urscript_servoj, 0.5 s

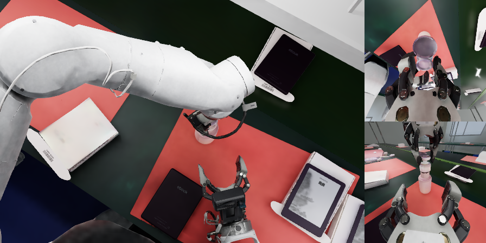R joints -100 -76 68 -96 -91 -20 -18, 372 -6 130, 71 70 5, 70 -71 0, 94. L joints -22 -80 38 -79 -160 46 39, 442 65 159, 2 3 -100, 90 -44 1, 40. Camera 208 -2 1017, 22 14 -97, 53 -85 0
servoj([-1.7392, -1.3207, 1.1888, -1.6821, -1.5848, -0.3567, -0.3171]) # right
rq_move(55) # right
servoj([-0.3809, -1.3910, 0.6546, -1.3814, -2.8012, 0.8008, 0.6854]) # left
rq_move(171) # left

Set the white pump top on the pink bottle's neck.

rq_move(54) # right
servoj([-0.3535, -1.3950, 0.6591, -1.3694, -2.7794, 0.7907, 0.6727]) # left
rq_move(255) # left
